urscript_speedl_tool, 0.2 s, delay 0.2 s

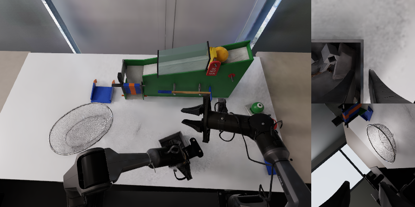R 89 583 251, -87 38 32, 7 73 -67, 36. L 99 825 146, 24 96 10, 39 0 -92, 18. Camera 875, -2 89 46, 100 2 0

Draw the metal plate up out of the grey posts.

speedl(in_tool([0.000, 0.000, 0.000, 0.00, 0.00, 0.00]), a=5) # right
rq_move(162) # right
speedl(in_tool([-0.057, -0.137, -0.116, 0.16, 0.14, -0.42]), a=5) # left
rq_move(173) # left
